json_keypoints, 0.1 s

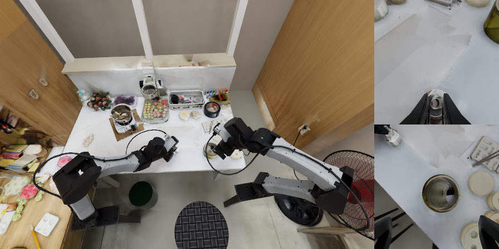R 205 -228 183, 40 33 -86, 64 -77 0, 90. L 279 -6 60, 45 -65 -61, -82 -57 -1, 16. Camera -90 -23 861, 54 -8 -84, -15 -99 0
{"right": {"points": [157.0, -267.8, 285.9, 169.6, -185.9, 183.3, 239.8, -270.1, 183.2]}, "left": {"points": [225.3, 71.6, 133.4, 264.4, -16.6, 59.8, 294.0, 3.7, 60.0]}}

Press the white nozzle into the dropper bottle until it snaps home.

{"right": {"points": [157.0, -267.9, 285.9, 169.5, -185.8, 183.2, 239.9, -270.2, 183.2]}, "left": {"points": [225.1, 74.4, 142.7, 263.7, -10.4, 65.3, 289.9, 7.6, 65.3]}}
